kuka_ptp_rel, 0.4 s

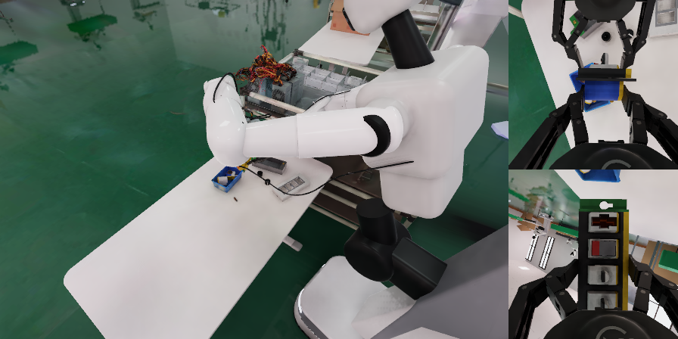R joints 69 -73 -65 39 -39 -44 142, 500 129 213, 32 86 -38, -93 21 -31, 64. L joints -102 50 70 -74 91 76 -16, 490 158 263, 22 -36 -91, -93 20 -30, 48. Camera -136 689 997, 50 -49 -71, -69 -72 0

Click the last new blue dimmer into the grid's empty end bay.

R: PTP_REL {A1 -0.02, A2 0.00, A3 0.00, A4 -0.07, A5 -0.08, A6 0.09, A7 0.00}
R: GRIP(48.0)
L: PTP_REL {A1 -0.03, A2 0.20, A3 0.00, A4 1.07, A5 -0.30, A6 0.07, A7 0.79}
L: GRIP(60.7)
